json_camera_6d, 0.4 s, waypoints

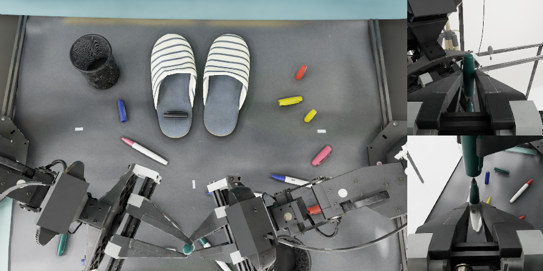R -14 164 535, -84 41 35, -32 -91 27, 10. L -28 141 457, 94 34 -11, -35 90 -27, 11. Camera 784, -1 -28 -96
{"right": {"position": [-0.014, 0.164, 0.535], "rotation": [-0.429, -0.115, -0.896, -0.324, -0.906, 0.271], "gripper": 0.010}, "left": {"position": [-0.028, 0.141, 0.457], "rotation": [-0.006, -0.290, -0.957, -0.354, 0.896, -0.269], "gripper": 0.011}}

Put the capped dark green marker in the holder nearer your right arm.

{"right": {"position": [-0.014, 0.164, 0.535], "rotation": [-0.429, -0.114, -0.896, -0.326, -0.906, 0.271], "gripper": 0.000}, "left": {"position": [-0.030, 0.141, 0.457], "rotation": [-0.011, -0.292, -0.956, -0.354, 0.895, -0.269], "gripper": 0.000}}
